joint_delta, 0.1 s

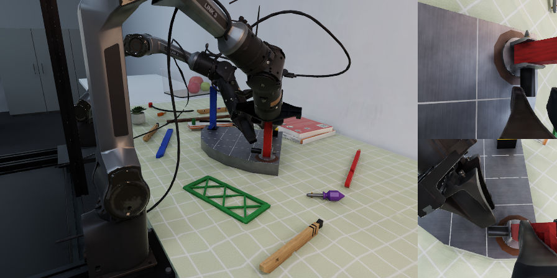R joints 4 91 -53 70 35 -98, 384 -154 137, 51 53 -68, 72 -69 0, 20. L joints -34 126 -99 -46 48 28, 384 -87 79, 7 -67 -74, -61 -61 50, 23. Camera -46 -676 337, 42 84 -34, 89 -45 0

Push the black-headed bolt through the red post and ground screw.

R496498504503499494480 L504492505502513501500
